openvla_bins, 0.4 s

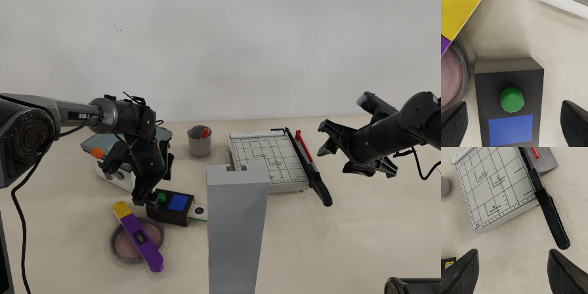R 231 23 687, -30 29 91, 83 55 10, 55. L -141 98 784, 8 67 73, 24 -73 64, 75. Camera 603, 0 -79 -62

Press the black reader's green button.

165 143 105 145 135 50 143 128 128 128 128 127 129 190
